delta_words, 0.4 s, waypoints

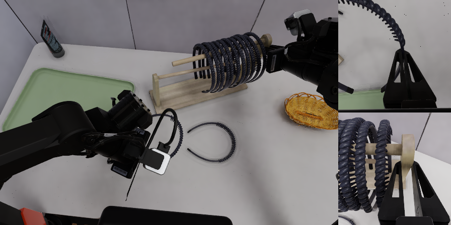R 261 442 408, -27 51 82, 95 0 32, 11. L -54 535 139, 39 92 1, -38 17 -91, 2. Camera 657, 0 89 45, 100 0 0

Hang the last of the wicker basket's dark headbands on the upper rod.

R right 0 tipaway 0 close 11 L right 20 up 50 away 60 ccw 14 tipright 27 close 2
